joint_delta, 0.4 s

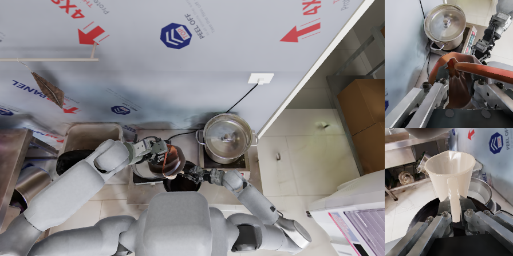R joints -72 38 11 130 27 -24 -35, 292 14 444, 23 87 -44, 97 -26 -1, 15. L joints 53 49 -55 -129 -112 30 33, 320 58 731, 31 -52 -79, -93 -33 -15, 22. Camera 33 -24 1594, 42 -2 -91, -2 -100 2

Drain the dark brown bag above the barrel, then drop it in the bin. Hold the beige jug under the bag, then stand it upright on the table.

R692665325435431389517485 L390459695529612501577478
